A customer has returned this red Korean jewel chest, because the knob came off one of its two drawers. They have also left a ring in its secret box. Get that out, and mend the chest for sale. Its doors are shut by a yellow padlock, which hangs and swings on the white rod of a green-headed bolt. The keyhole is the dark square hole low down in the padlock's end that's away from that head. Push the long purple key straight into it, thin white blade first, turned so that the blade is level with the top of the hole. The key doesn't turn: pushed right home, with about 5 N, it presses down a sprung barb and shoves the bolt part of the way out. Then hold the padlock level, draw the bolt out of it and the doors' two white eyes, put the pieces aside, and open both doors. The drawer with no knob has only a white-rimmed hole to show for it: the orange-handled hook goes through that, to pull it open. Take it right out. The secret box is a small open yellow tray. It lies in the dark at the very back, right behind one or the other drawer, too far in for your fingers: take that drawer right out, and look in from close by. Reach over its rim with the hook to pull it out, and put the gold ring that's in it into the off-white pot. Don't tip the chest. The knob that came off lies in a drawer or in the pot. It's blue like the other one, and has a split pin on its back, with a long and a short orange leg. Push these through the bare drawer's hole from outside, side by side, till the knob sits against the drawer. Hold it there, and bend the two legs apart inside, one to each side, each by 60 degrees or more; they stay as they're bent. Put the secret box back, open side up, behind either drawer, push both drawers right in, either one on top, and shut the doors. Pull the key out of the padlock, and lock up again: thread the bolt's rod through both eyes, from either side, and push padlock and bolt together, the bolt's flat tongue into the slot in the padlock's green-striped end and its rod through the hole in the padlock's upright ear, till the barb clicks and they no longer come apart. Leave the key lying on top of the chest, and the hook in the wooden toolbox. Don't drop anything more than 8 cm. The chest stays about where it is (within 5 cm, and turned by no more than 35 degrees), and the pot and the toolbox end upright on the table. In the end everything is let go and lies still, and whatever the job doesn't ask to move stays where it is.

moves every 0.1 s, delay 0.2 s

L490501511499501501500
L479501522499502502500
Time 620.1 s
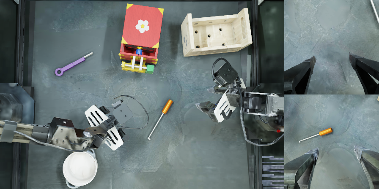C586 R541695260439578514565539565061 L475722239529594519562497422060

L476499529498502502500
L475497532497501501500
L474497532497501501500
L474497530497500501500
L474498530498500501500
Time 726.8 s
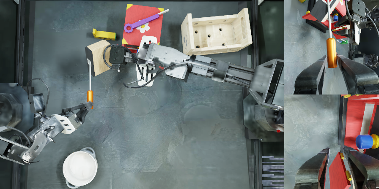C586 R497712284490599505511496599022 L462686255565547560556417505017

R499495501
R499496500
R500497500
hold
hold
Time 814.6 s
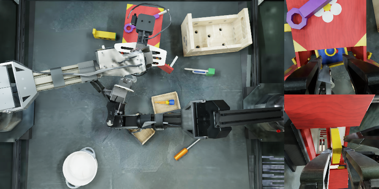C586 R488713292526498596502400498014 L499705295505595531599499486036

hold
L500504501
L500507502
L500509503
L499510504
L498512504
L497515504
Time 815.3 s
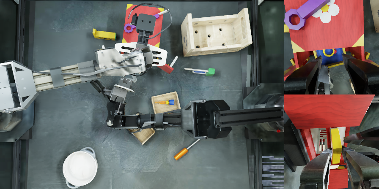C586 R488713292526498596502400498014 L499705295507595531599497486036

L497516505
L496515505
L495514505500500503500
L495513505500499503500
L496512505
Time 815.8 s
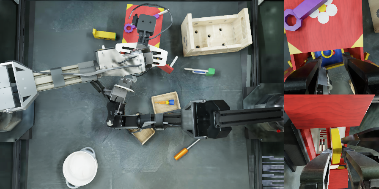C586 R488713292526498596502400498014 L500706295508595531599496485036

L496512504500499503500
L496512504500499503500
L496509504
L497505502
L499502501
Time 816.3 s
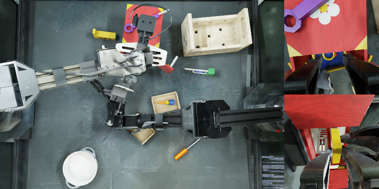C586 R488713292526498596502400498014 L499708296506595532599498485036

hold
hold
hold
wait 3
L500499499500500500464
L500499499500500500464
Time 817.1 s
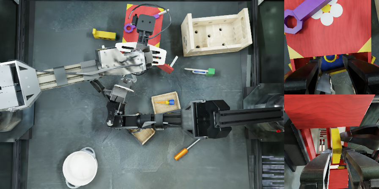C586 R488713292526498596502400498014 L499709296505595532599499486036

L500499500500500500473
L501499500500501500474
L501499500500501500474
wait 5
L501490497
L500480494
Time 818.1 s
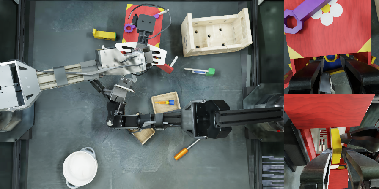C586 R488713292526498596502400498014 L499709296505595532599499485027

L499467493
L500455491500500498490
L496448483499499497490
L492446475498499497490
L485450463497499498490
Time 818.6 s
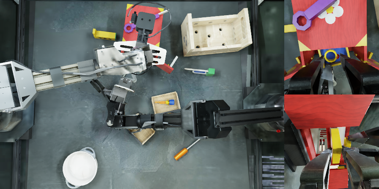C586 R488713292526498596502400498014 L497701295503595531599501487027

L481455454496499498490
L479467453496499498490
L478477456496498499490
L478484461496498500490
L485490474497499500490
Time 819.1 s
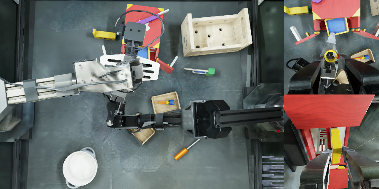C586 R488713292526498596502400498014 L491684279505596526599499488027

L485494473497499500490
L482496469497498501490
L478494462496498500490
L485496471497499500490
L484499472497499500490
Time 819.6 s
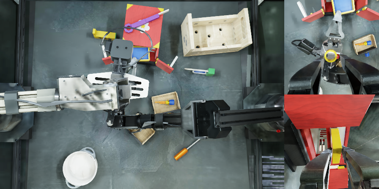C586 R488713292526498596502400498014 L484680266504598522600498491027

L481502469497498501490
L478503463496498501490
L485502472497500501490
L485505472497499501490
L482509470497498501490
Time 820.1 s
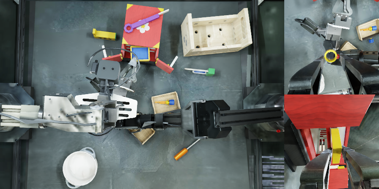C586 R488713292526498596502400498014 L477679251504599516600497492027

L479511463496498501490
L485508472
L485510473497499501490
L482514471497499501490
L479517465497499501490
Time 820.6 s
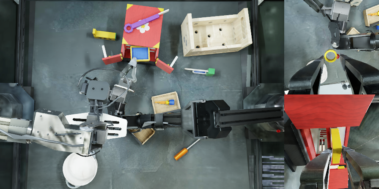C586 R488713292526498596502400498014 L471681241503599513600498494027

L485513474
L485515475497499501490
L483518474497498501490
L480523467496498501490
L485517475
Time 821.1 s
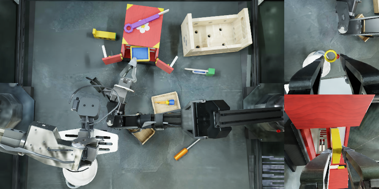C586 R488713292526498596502400498014 L466687230503600509600497496027

L485518477
L484522475498499502490
L481527469497499502490
L485520478498499502490
L486524480498499502490
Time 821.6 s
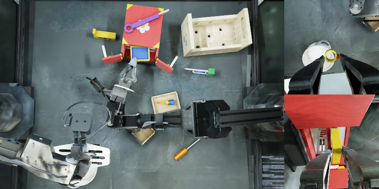C586 R488713292526498596502400498014 L460694218504600504600497498027

L485530479498498502490
L483533475498499502490
L485527481499500503490
L487524485499499503490
L489524488500498503490
